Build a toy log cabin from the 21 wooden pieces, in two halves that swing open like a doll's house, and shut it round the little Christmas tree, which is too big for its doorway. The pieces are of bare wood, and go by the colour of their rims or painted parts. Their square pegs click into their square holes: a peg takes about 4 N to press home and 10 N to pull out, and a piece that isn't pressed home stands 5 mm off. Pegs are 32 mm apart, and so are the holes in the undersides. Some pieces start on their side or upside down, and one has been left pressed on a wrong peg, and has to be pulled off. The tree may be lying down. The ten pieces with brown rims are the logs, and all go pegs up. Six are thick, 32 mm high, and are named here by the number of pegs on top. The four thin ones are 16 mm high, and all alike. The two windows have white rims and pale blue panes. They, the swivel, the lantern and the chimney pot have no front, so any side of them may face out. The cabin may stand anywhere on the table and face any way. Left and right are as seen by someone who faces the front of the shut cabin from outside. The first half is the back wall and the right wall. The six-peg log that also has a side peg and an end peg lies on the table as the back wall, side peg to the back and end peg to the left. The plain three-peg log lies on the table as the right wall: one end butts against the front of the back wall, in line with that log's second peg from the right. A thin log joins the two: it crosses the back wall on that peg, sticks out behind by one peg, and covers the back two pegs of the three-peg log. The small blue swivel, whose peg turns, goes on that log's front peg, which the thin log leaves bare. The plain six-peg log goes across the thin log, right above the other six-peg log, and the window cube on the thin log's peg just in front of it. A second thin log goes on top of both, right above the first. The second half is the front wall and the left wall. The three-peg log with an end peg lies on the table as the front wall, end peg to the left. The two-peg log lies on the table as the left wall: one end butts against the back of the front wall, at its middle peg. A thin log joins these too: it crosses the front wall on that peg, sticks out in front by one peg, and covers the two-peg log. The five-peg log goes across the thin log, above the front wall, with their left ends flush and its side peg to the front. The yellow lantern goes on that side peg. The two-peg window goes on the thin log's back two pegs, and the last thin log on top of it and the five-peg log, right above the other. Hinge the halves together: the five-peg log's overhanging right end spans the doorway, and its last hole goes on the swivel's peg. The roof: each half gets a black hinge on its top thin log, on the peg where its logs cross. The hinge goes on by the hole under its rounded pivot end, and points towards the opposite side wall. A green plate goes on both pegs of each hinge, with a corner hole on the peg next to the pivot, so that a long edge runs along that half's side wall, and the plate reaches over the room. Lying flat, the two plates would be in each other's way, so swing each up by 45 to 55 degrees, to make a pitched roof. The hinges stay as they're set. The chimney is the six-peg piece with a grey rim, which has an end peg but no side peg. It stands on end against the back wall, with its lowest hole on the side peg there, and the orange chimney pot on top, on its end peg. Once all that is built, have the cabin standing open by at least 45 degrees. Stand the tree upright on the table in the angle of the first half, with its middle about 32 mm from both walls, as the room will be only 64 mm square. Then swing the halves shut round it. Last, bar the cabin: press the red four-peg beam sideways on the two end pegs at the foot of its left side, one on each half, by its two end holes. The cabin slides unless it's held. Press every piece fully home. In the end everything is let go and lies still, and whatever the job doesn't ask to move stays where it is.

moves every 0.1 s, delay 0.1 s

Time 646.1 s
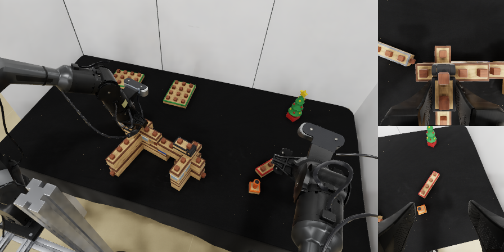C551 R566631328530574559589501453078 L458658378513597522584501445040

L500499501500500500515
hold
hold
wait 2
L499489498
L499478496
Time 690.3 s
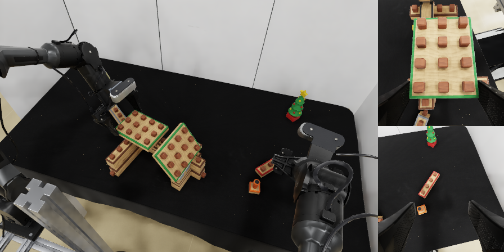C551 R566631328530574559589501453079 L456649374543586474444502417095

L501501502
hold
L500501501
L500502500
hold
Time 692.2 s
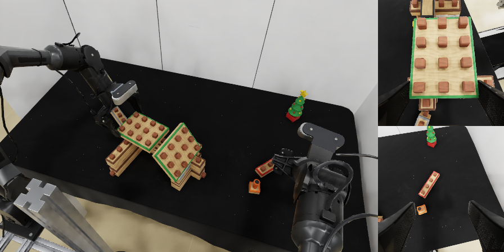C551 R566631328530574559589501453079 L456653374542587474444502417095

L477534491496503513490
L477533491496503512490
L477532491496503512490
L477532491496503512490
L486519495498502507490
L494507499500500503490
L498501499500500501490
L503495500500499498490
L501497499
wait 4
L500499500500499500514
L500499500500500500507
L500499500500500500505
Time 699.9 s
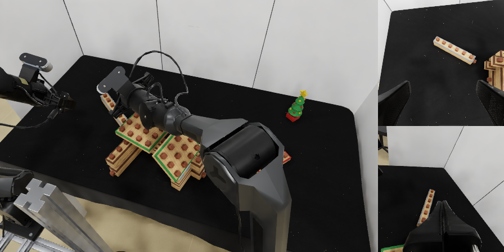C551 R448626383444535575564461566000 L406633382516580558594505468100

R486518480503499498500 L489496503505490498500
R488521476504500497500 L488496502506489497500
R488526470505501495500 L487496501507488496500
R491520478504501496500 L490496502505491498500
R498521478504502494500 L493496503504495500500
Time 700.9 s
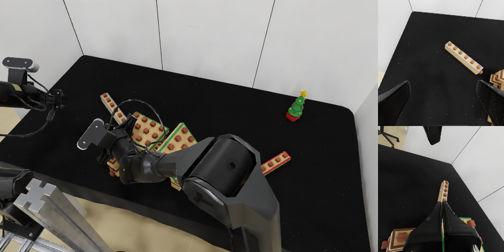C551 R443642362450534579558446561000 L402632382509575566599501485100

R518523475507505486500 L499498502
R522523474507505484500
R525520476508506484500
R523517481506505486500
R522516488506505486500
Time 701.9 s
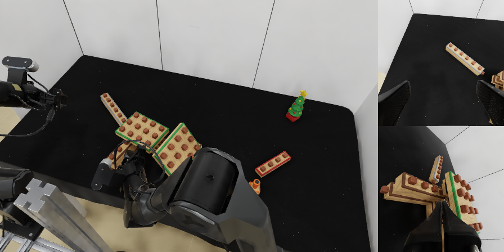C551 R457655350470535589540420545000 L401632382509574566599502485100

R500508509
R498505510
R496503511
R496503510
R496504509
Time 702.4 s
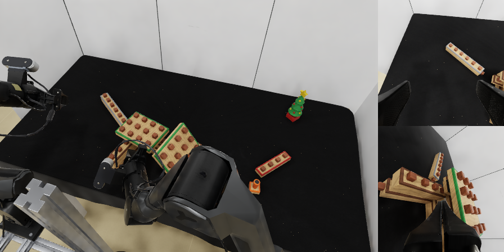C551 R457656353471535589539419544000 L401632382509574566599502485100

R496503506
R497502504
R497502503
R497502502
R497502502
R497502502
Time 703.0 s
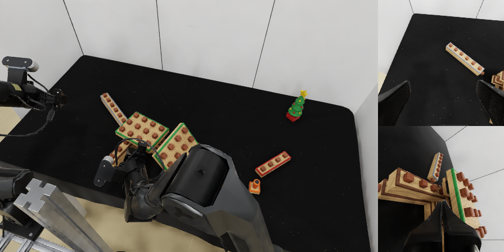C551 R457657354471534589539419544000 L401632382509574566599502485100

R498502501
R499502500
hold
hold
hold
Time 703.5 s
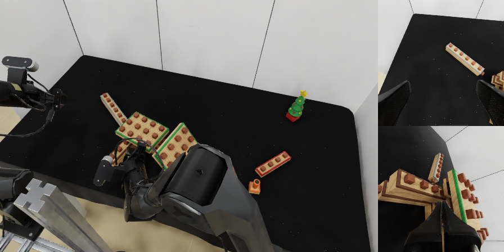C551 R456657354471535589539419544000 L401632382509574566599502485100

hold
R498502507
R496504513500501500500
R495505517
R495506518
R497493512
R498480506
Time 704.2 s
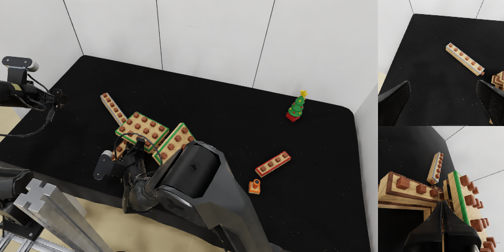C551 R454659360471535589540420544000 L401632382509574566599502485100

R500474503
R503472503
R505472506
R507471509
R509471511503502500500
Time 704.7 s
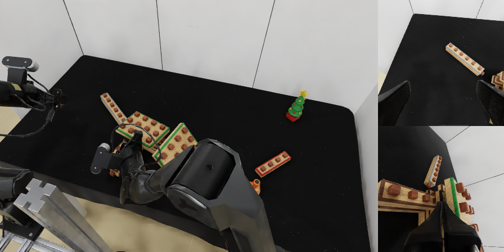C551 R454652361470537588538420547000 L401632382509574566599502485100

R510472512503502500500
R511473514502502500500
R512474514502502501500
R512476514501503501500
R512478514501503501500
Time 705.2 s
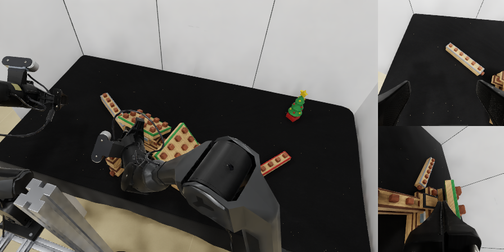C551 R456644365470536588538419546000 L401632382509574566599502485100

R509484510
R507489506
R505492503
R504492502
R504492502
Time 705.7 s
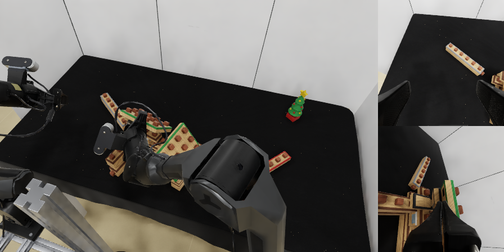C551 R458642367471536589538419545000 L401632382509574566599502485100

R504492502
R503493501
R502495501
R501497500
hold
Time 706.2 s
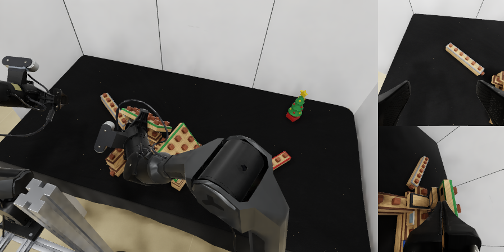C551 R459641367472536589539419545000 L401632382509574566599502485100

hold
R501500490 L505501508495497497500
R502501479 L509501517490494493500
R504496471500499505500 L514504523485490491500
R505494467498497510500 L517509524482488490500
R503488481496495516500 L519514524481487491500
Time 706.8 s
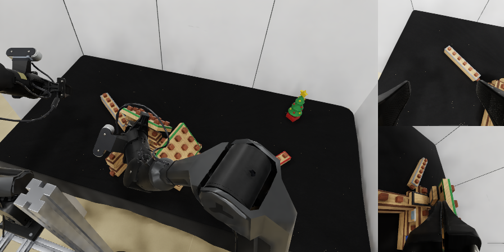C551 R460637361470533589543421544000 L405630390510580559600492494100

R499482494496494519500 L520517524481486493500
R499478502494492520500 L521522524480486494481
R501479505492492520500 L522523524481485495481
R508480505490492519500 L523527523482484497474
R513480505488492518500 L524529521482484498483
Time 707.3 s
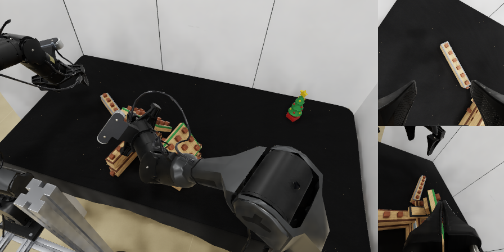C551 R462624363455527585562440551000 L414638403508591540597484517073

R510489502490494512500 L517522512487488500492
R516493501489497509514 L516523510488489501486
R524493502488499508509 L518527510488488502486
R524494502489500507505 L516525509489489502493
R529496502489502505506 L516527507489489502500
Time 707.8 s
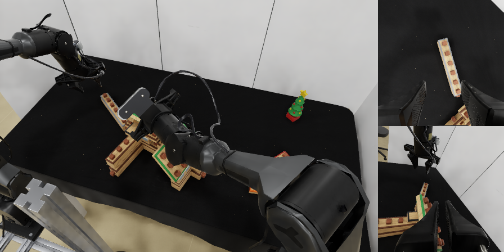C551 R472616365449529581570459558008 L422648411503596527592487536052

R533499502489504503507 L516528506489489503500
R539500503488507503500 L517530506489488504500
R526503501491505501500 L511522502492491503500
R527505500492506501509 L510524500493492504500
R532506500492508500509 L510529501493492504500
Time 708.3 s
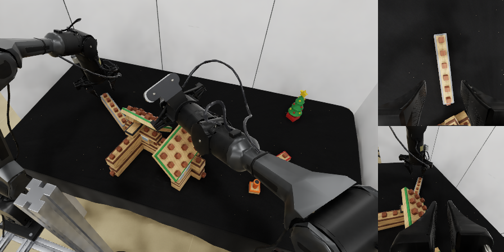C551 R486613367456536582577469555021 L429658415497598517586494550052

R541506500491510501505 L513535502492490505500
R529508499492507500500 L509527499493493504500
R529511497491508500509 L503522497495496503500
R534513495490510501509 L499520496497498503500
R541512495490513501505 L498522497497499502500
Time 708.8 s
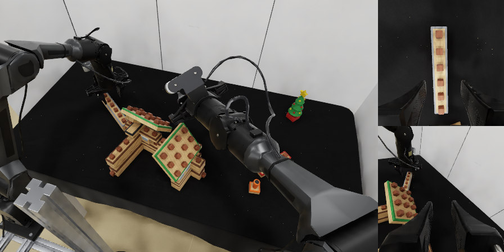C551 R502611368466541585585475546032 L431668417493599511582499557052

R528513495492509500500 L498518496498500502500
R528514493492510499509 L498513496
R534516491491512499508 L498508495
R541516491491514500500 L498506495
R543516489491515500509 L498506494497500502500
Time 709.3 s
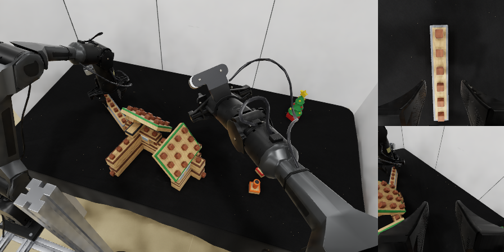C551 R516612367481546587592479532042 L432670417493599512582499557052

R543517487491515501509 L498506494497500502500
R541517486491515501505 L498505494
R540518483491515501500 L498503495
R540519481490515502500 L499502497
R538519481491514502500 L500501498
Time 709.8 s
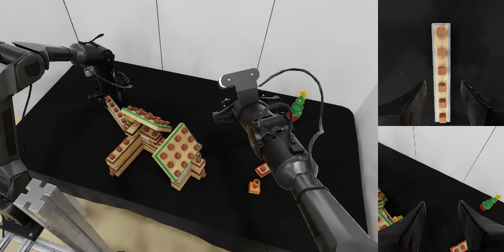C551 R532614362496551586597483514049 L431672416492599510582501557052

R536520479491514502500
R535521476490515503500
R532521476490514503500
R531523473490515505500
R530524471491515506500
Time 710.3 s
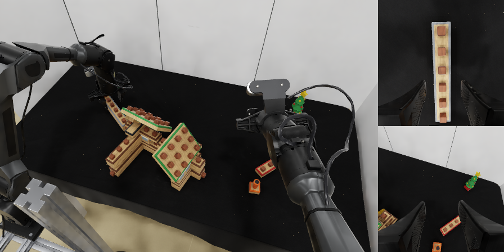C551 R548617353513558580599487493049 L431672416492599510582501557052

R526523472491514506500
R524524470491514507500
R524525467491515507500
R520524470492513507500
R516524470492512507500
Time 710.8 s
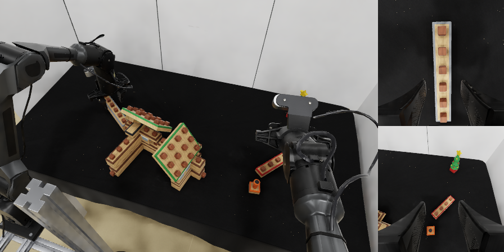C551 R559622343524564573596493474049 L431672416491599510582502557052

R513523472492511507500
R511522473492510506500
R508520477493509505500
R505519480494507505500
R504517483494506505500
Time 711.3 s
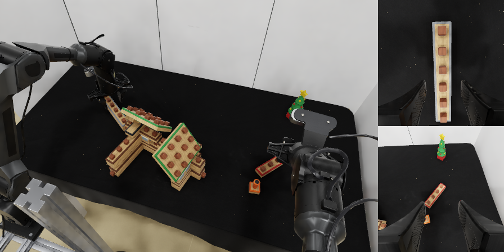C551 R565626334530569566592498460049 L431672416491599510582502557052

R503516485494505504500
R501515487495504504500
R500515488495504504500
R500515488495504504500
R500515488495504504500
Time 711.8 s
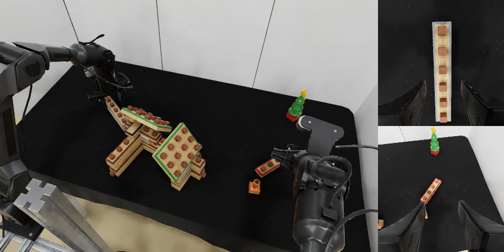C551 R566628330532571563589500455049 L431672416491599510582502557052

R500514490496503504500
R499513492496502503500
R498512495496501503500
R497511496496500502500
R497511496496500502500
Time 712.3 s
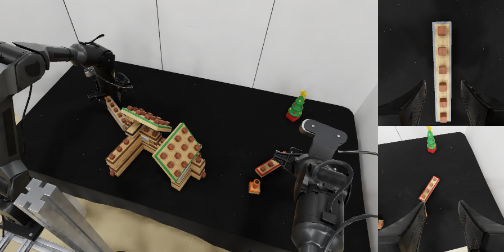C551 R567628329532572562588501453049 L431672416491599510582502557052

R497510496496500502500
R498508496497500502500
R499505498
R499503499
hold
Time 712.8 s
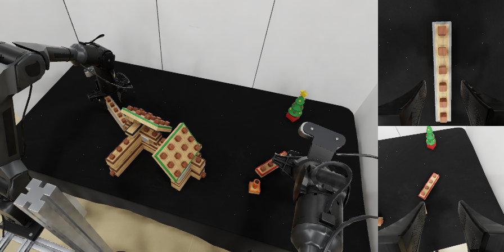C551 R566630328531573560588501453049 L431672416491599510582502557052

hold
hold
hold
L499508501
L499515501
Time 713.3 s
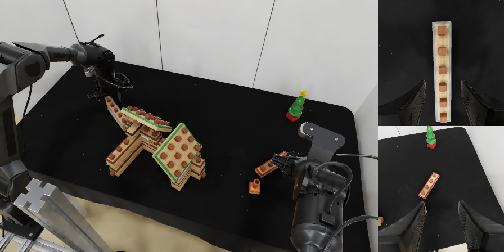C551 R566630328531574560588501453049 L431672416491599509582502557052

L498518502501499500500
L498516503
L499513504
L500511505
L499510505
